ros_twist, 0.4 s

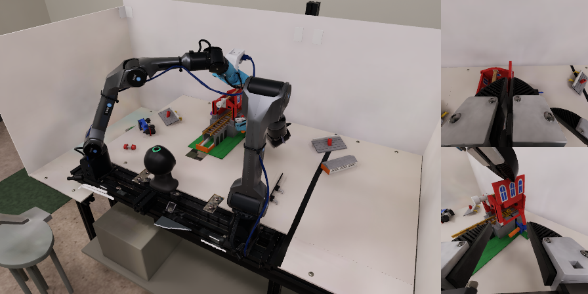R 394 -106 269, 68 69 -26, 71 -70 0, 71. L 478 -27 346, 77 -4 -64, -4 -100 2, 6. Camera -543 -509 840, 71 40 -57, 49 -87 0

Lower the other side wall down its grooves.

right_twist: {linear: {x: 0.000, y: 0.000, z: 0.000}, angular: {x: 0.00, y: 0.00, z: 0.00}}
right_gripper: {position: 0.070}
left_twist: {linear: {x: 0.002, y: -0.003, z: 0.008}, angular: {x: 0.00, y: 0.00, z: 0.00}}
left_gripper: {position: 0.000}
